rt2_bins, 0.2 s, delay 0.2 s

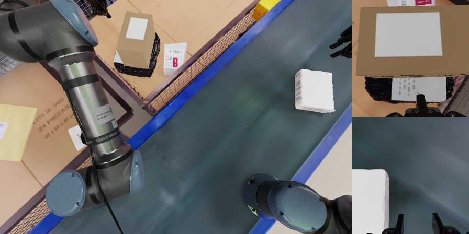R 558 -592 502, 3 36 -93, 99 -12 -2, 40. L 828 404 383, -3 -29 -96, -99 10 0, 0. Camera 75 -1 1147, 27 4 -96, 5 -100 -2

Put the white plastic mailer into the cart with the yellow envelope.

0 97 119 130 131 126 127 141 128 128 128 128 128 128 255
